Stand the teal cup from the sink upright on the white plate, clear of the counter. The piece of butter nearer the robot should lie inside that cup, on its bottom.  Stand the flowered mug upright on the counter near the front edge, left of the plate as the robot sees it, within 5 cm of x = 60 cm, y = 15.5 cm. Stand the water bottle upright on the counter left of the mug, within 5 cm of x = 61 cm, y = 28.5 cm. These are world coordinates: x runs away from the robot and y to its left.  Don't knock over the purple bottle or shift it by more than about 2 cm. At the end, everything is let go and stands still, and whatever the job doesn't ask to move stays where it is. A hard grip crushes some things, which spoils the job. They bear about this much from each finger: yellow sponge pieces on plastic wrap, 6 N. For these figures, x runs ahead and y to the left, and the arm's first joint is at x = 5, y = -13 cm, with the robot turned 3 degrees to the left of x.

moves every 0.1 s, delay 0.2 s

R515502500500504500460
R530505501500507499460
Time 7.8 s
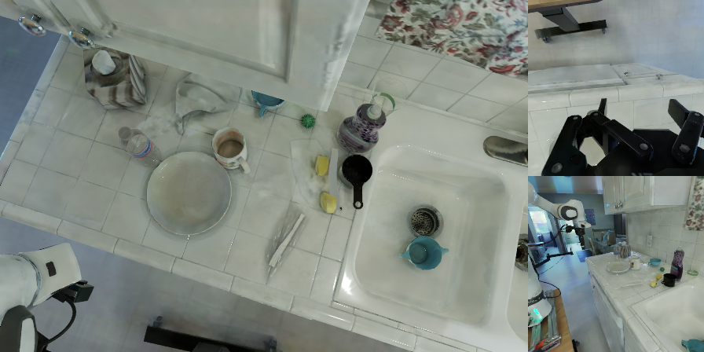C577 R401694240486599502407486535087e432600123

R544507501500511498460
R541506501501510498464
R543506500501510497473
R545505499502511497482
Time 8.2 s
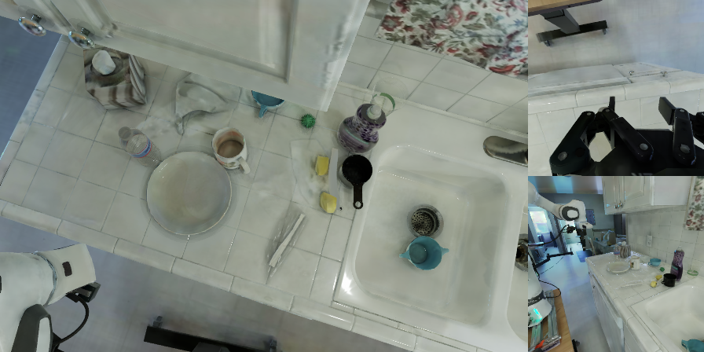C577 R409695240486599501410486541057e432600123

R550506499502512496492
R543504498502511497500
R544504498502511496500
R545504498502512496500
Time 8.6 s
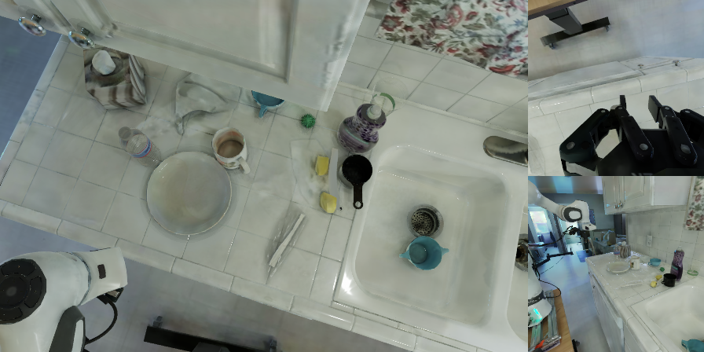C577 R423698241487599503415488551039e432600123

R550505499502513496500
R542504498502511496500
R543505498502511496500
R544505498501512496500
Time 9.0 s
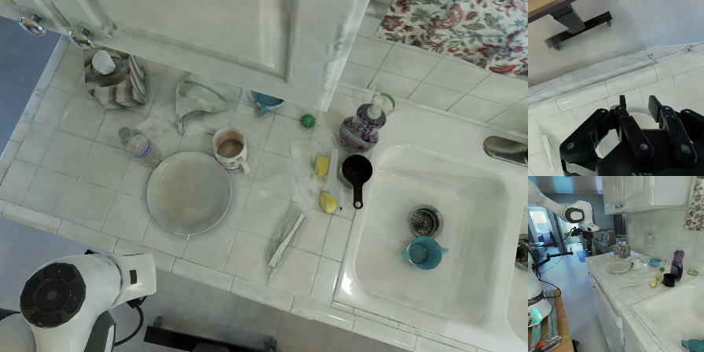C577 R434700241489599504420489558039e432600123

R549506499501513496500
R541505499501511497500
R543506500501512497500
R544508501501512497500
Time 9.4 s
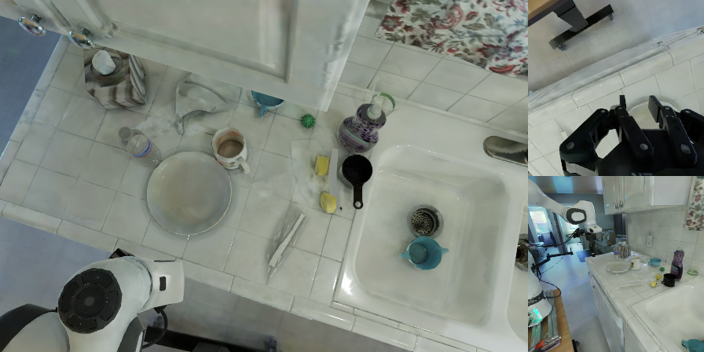C577 R447701241491599506427490567039e432600124

R550509501501513496500
R542508501500511497500
R543508501500511497500
R544508502500512497500
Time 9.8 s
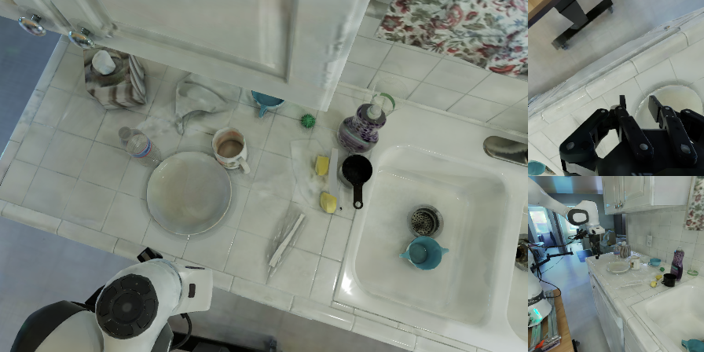C577 R458703241493600507433490574039e433600126

R549508503500513496500
R542506504500511497500
R543506505500511497500
R545506506500512497500
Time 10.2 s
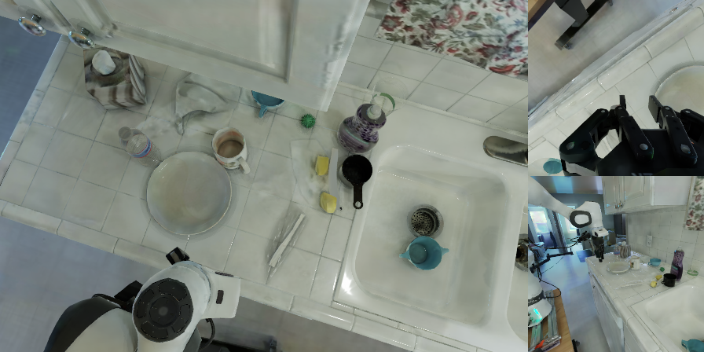C577 R470706240496600508442491581039e435599129

R551506506500513497500
R543505505499511497500
R545505505499511497500
R547506506500511497500
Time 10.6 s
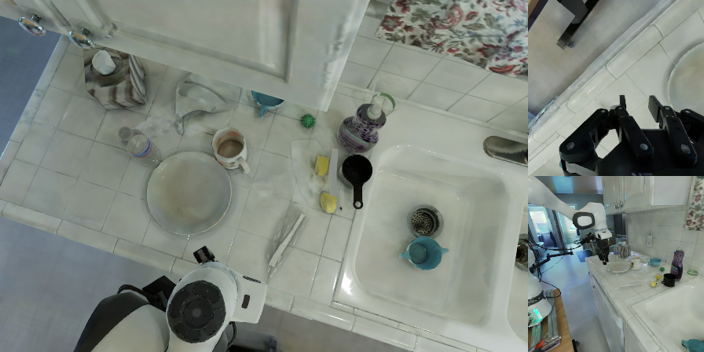C577 R481708241498600509450491586039e437599133

R551506506500512497500
R544505505500510497500
R545506505500511497500
R547506506500512497500
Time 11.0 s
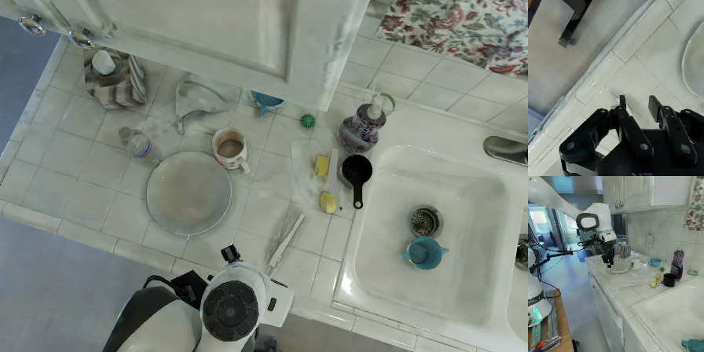C577 R493709241500600509459492591039e440599137

R552507505500513497500
R544505505500510498500
R546506505500510498500
R547506506500511498500
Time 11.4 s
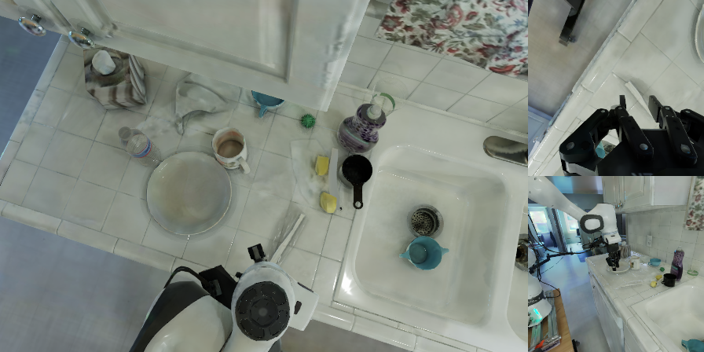C577 R506712242503599510470491595039e444600143

R552507506501512498500
R545506505500510498500
R546507505501511498500
R547507505501512498500
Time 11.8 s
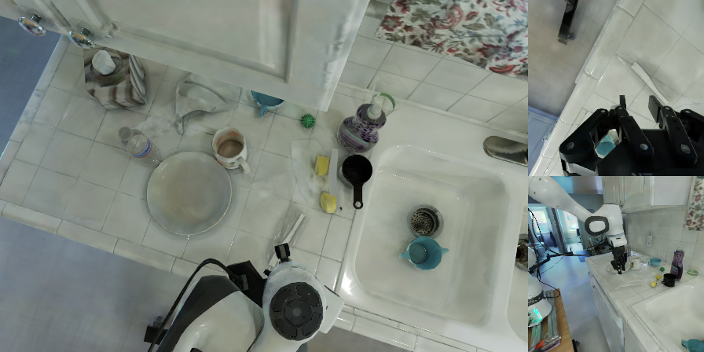C577 R517713242504599510478491597039e448601147

R552507506501513498500
R544505505501510498500
R545506506501511498500
R547507506502512498500
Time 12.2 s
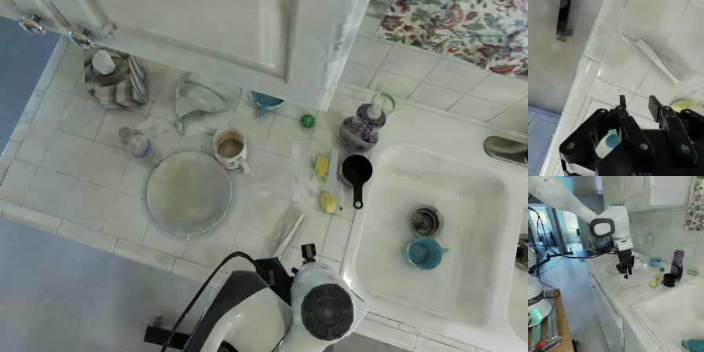C577 R529715242506599511488490599039e453602152

R551507507502513499500
R543506506502511499500
R545507507503511499500
R546507508503512499500
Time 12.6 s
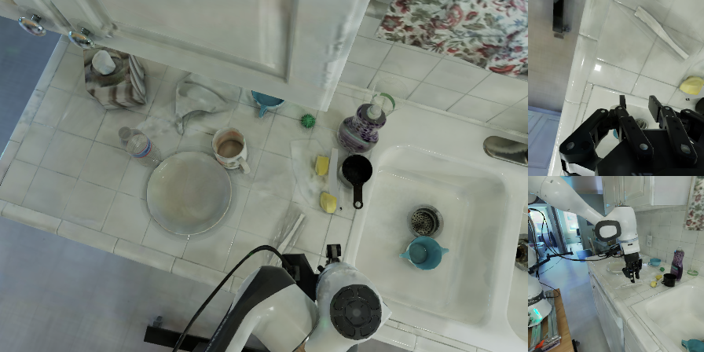C577 R543718242509599511499489599039e459605158

R551507508503513499500
R543506507503511500500
R545507507503511500500
R547507507503512499500
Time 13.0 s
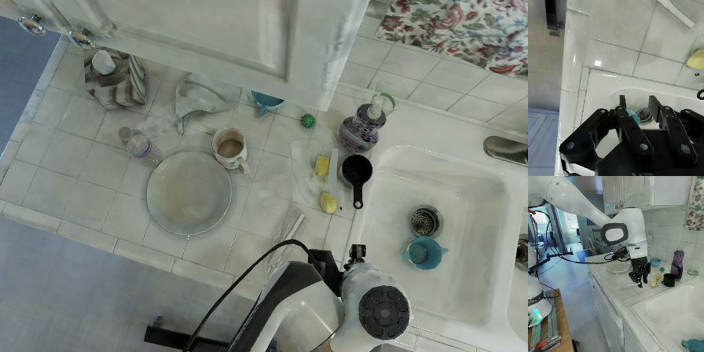C577 R553719242511599512508487599039e464608162

R552507507503513499500
R544506507503511499500
R545507508503511499500
R547508508503512499500
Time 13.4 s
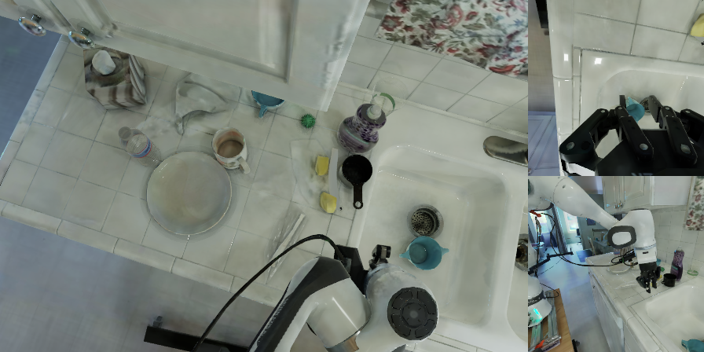C577 R566722243514598513519485597039e470613167

R552508508503513499500
R544506507503511500500
R545509507503511500500
R546511507503512500500
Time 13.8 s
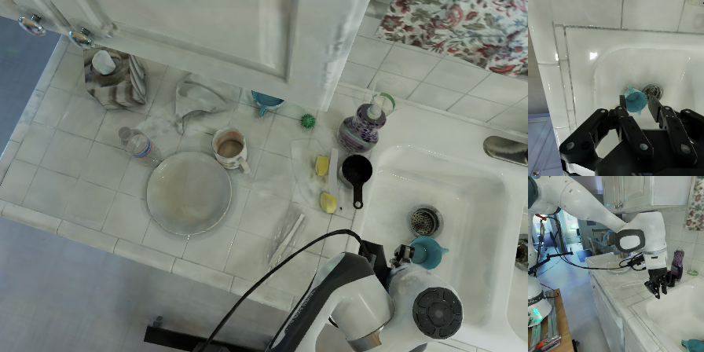C577 R578724243516598514528482594039e476618171

R550513506503513500500
R542511506502511500500
R541517506502510500500
R540521506502510501500
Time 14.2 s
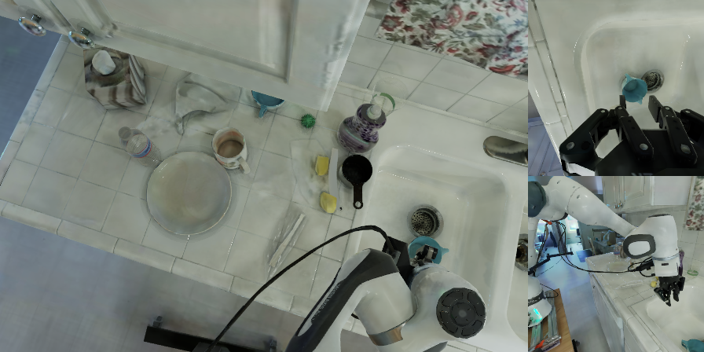C577 R590727244519597514537479590039e482625174

R543525506502511501500
R536521505502509501500
R533527505502508501500
R530532505502508501500
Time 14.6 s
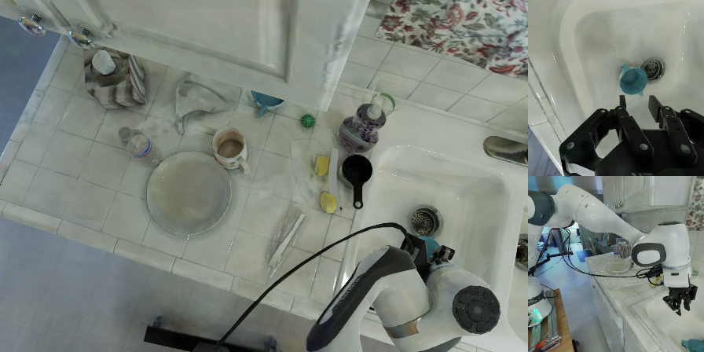C577 R599733244521597514544478587039e488632177

R531537506502508501500
R526531506502506501500
R523534506502505500500
R520537506502505500500
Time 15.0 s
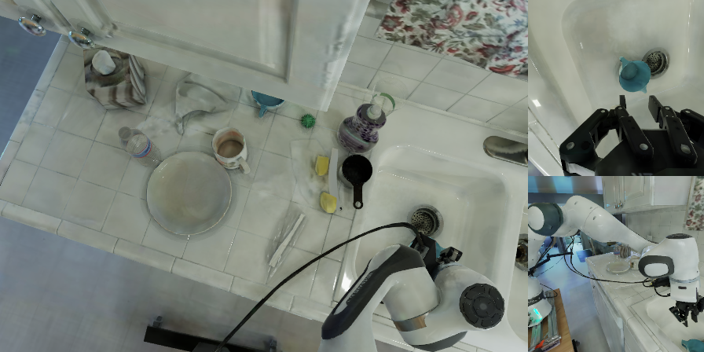C577 R606745244521597513550478584039e494643180

R518540506502504499500
R516534506502504499500
R514532506502503499500
R511527506502502499500
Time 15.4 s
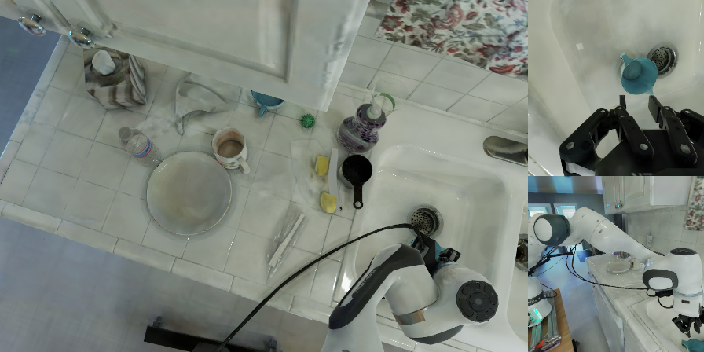C577 R609755244521597513552478583039e497650182

R509523506503502499500
R508519506503502500500
R507516506503502500500
R507512506503502500500
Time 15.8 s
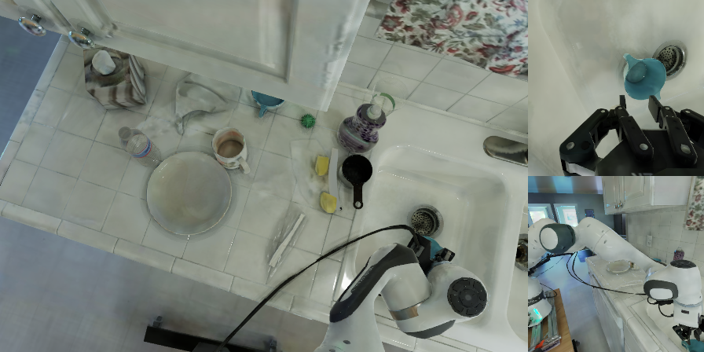C577 R610764244521597512552478583039e499657183

R506510506503502500500
R505509506503502500500
R505509505503502500500
R505509505503502500500
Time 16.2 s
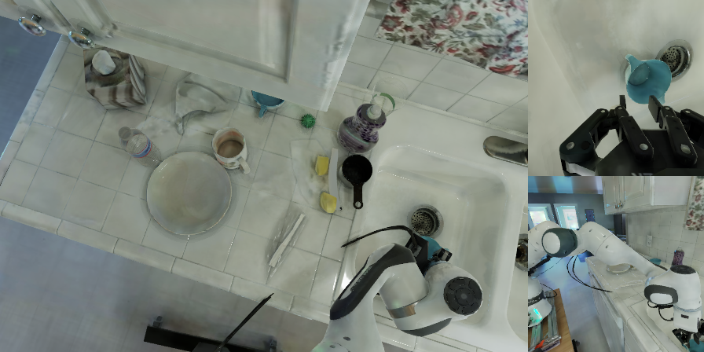C577 R611767244521597512552478582039e500660183

R505507505503502500500
R505504505503501500500
R505501505503501500500
R505500505503501500500
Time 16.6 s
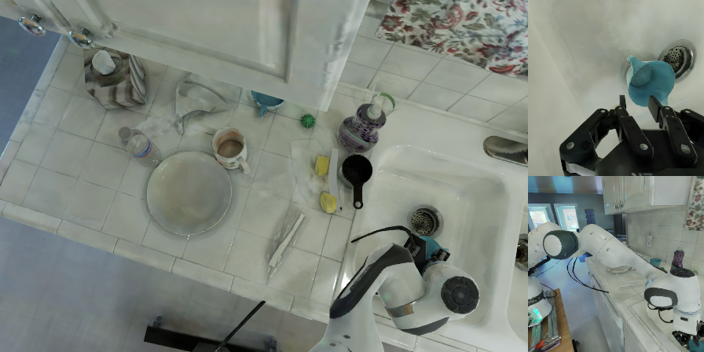C577 R611769244521597512552478582039e501661183

R504499505503501500500
R504499505503501500500
R503500504
R503500502
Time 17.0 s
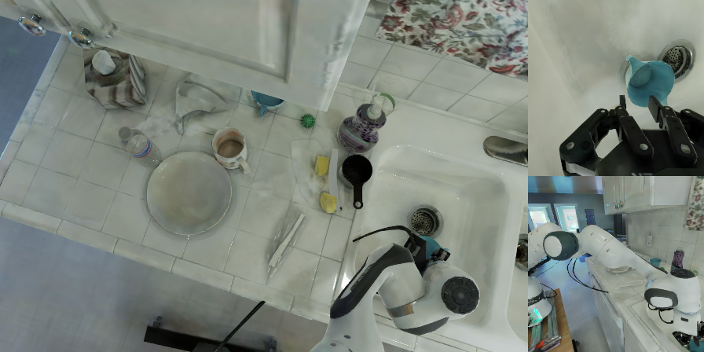C577 R611769245521597513553477582039e501662183

hold
hold
hold
hold
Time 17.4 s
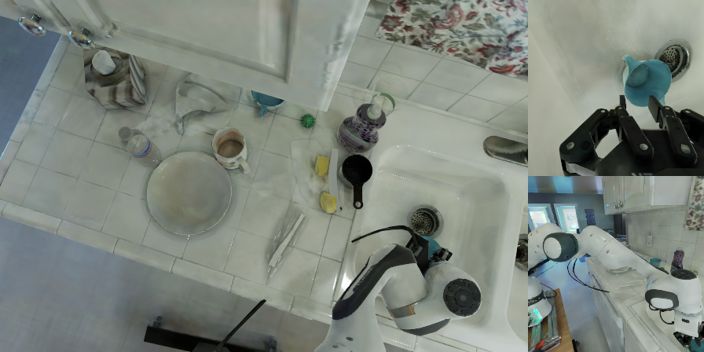C577 R612769245521597515553476581039e502663183

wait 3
R501513500
R502527501
R503540501
R504548501
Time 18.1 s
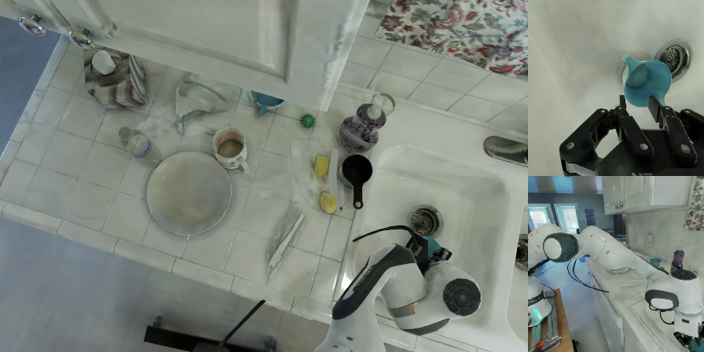C577 R612771245521597514553476581039e502665183

R505537501
R505525502
R505514503
R504506503
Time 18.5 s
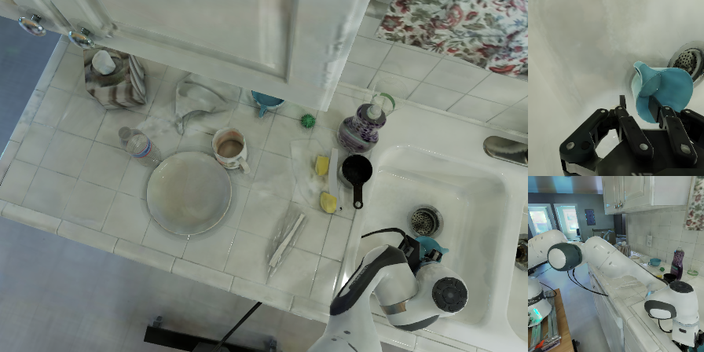C577 R612784245521597514553477581039e503673183

R503504503
R502502502
R501502501
R501502500500501500461
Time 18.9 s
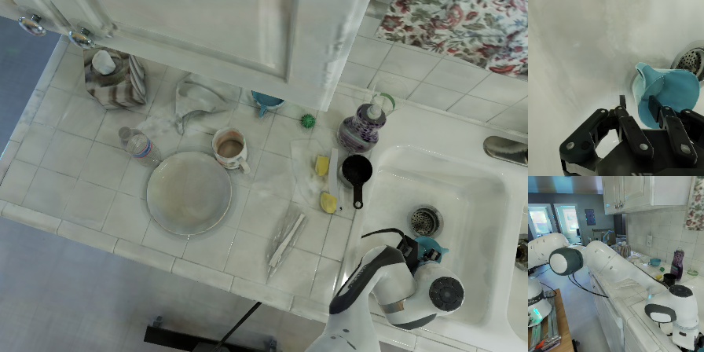C577 R613785246522597514553476581039e504676183

R500502500500501500461
R500502500500501500464
R500502500500501500473
R500502500500501500483
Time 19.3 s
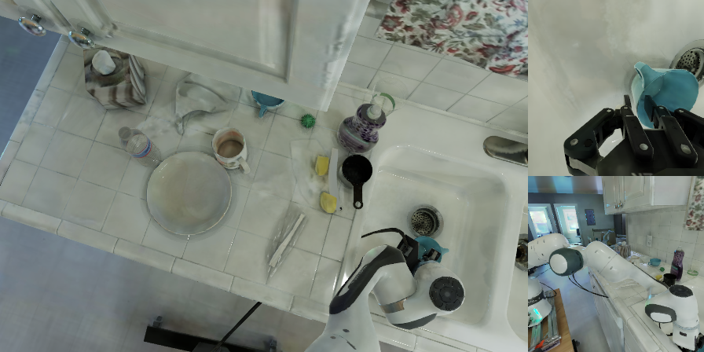C577 R613785246522597514553476581017e504676183

R500502500500501500492
R499496499
R499489499
R499474498
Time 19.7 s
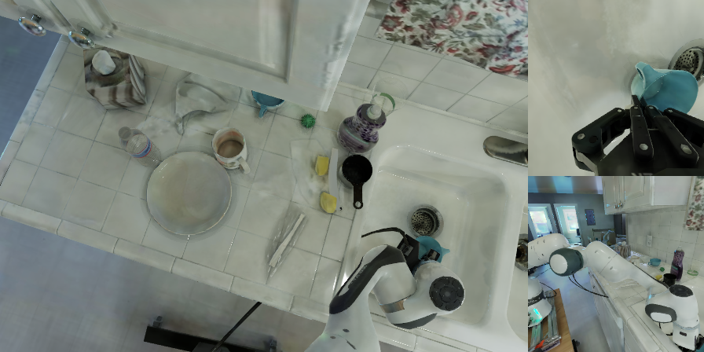C577 R613785246522596515554475581004e504676183

R499458498
R499460498
R496467496
R491480492497499503496
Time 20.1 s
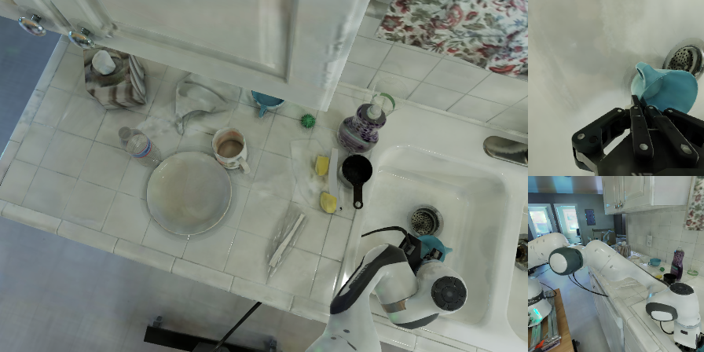C577 R615778248524596516553473580004e503674183

R489489491497499503496
R489492491497499503496
R490492492497499502496
R491492493497499502496
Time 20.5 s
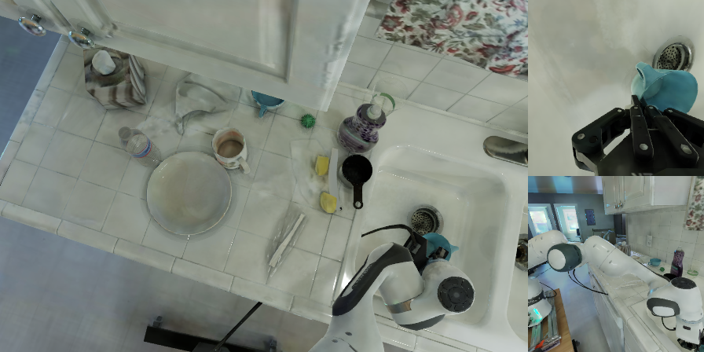C577 R615777248524596516554473580004e503671183

R492494493497499502496
R493498494497499501496
R496502495
R498504497
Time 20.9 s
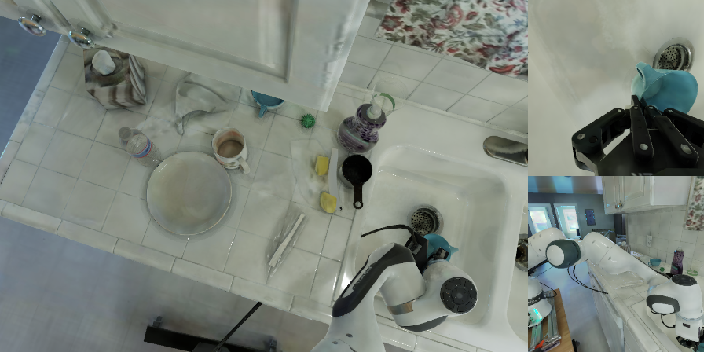C577 R613773246522596515554475580004e503668183

R501504499
R503503500
R504501501
R504501502
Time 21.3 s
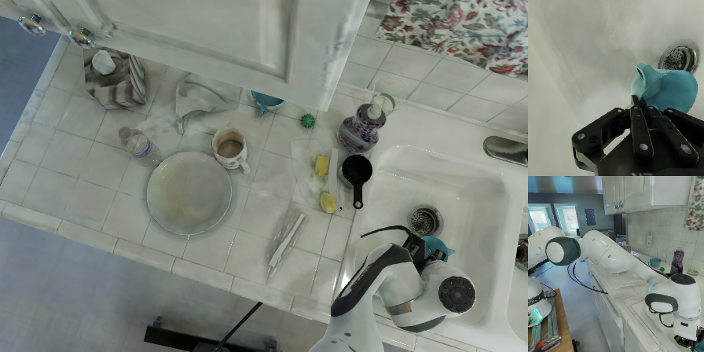C577 R612774245521597513554477581004e502667183

R504501502
R504501502
R504501502
R504501502
R504501502
R503501502
R503501502
R502501502
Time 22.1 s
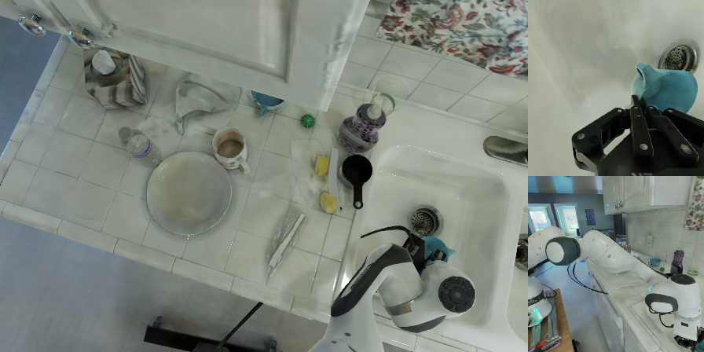C577 R612774245522597513553477581004e502667183

R502501501
hold
hold
hold
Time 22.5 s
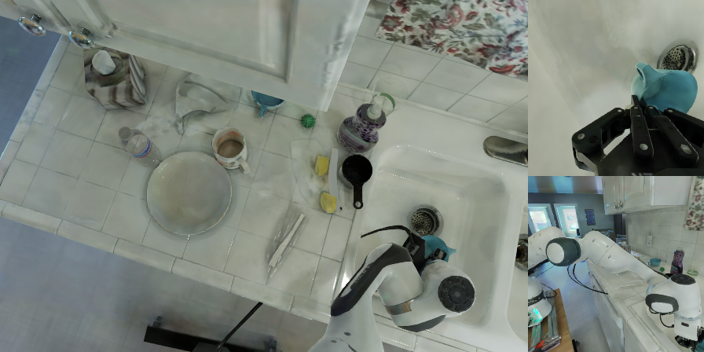C577 R613774246522597514553476581004e502668183

hold
hold
hold
hold
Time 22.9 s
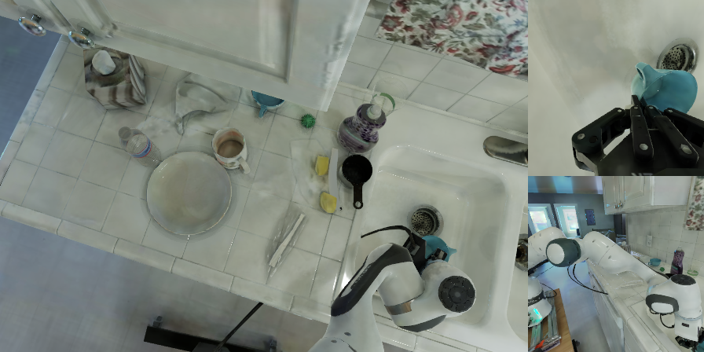C577 R613774246522597514553476581004e502668183

hold
R499476501501497501496
R499453501501495501496
R497430500500492501496
R493416498500491502496
R488412496499490504496
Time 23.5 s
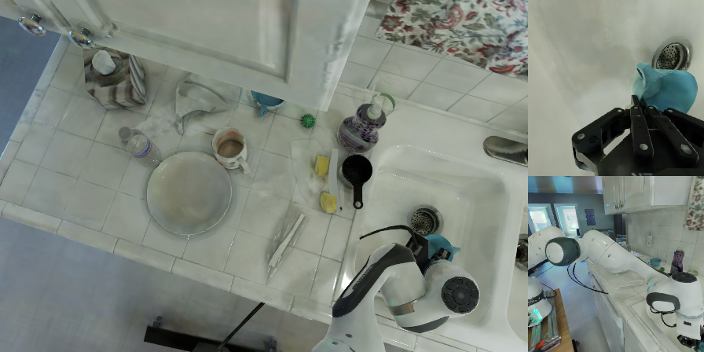C577 R616767247524596515550474583004e502664182

R483414494499489504496
R475419495499487505496
R468423497499485505496
R452431503499481505496
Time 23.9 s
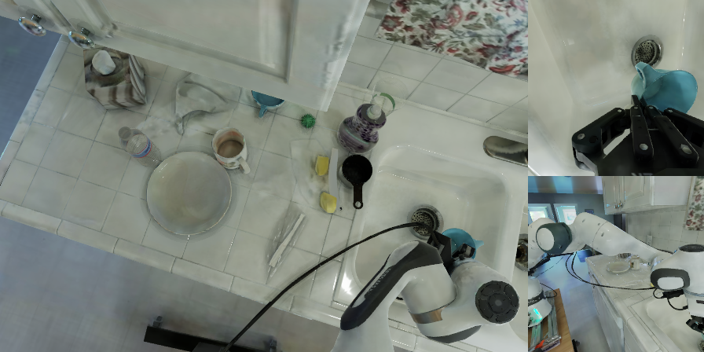C577 R617740248524596518541474587004e499652179

R440438507498478504496
R433456509498477504496
R430470508498478504496
R431482506498479504496
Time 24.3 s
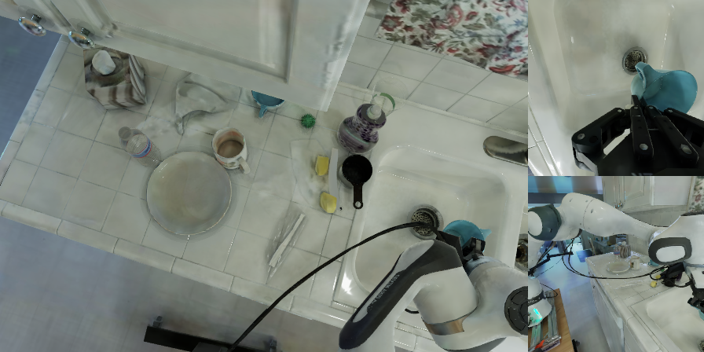C577 R609720251519596522524474593004e494640176

R431491505498480503496
R432495505498480503496
R435497505498480502496
R436497505499480501496
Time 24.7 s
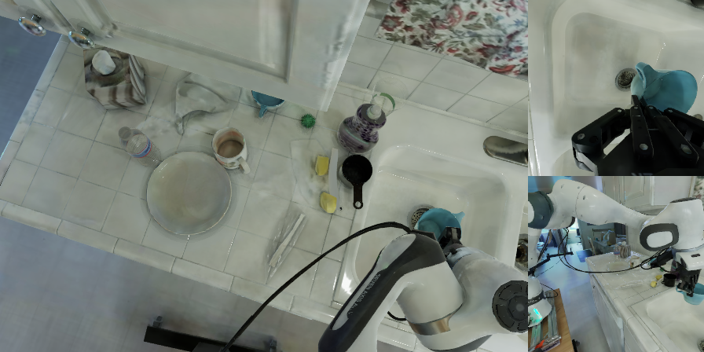C577 R594716256513596524506475597004e488630174

R437497506499480500496
R441497505499481500496
R440497505499480500496
R440497505500480500496
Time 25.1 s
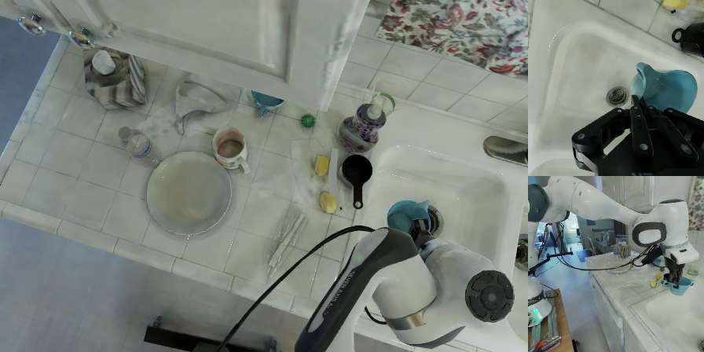C577 R579716261507596525487476596004e483624172

R445497504500481500496
R444497504500481500496
R443497505500480500496
R447497504500481500496
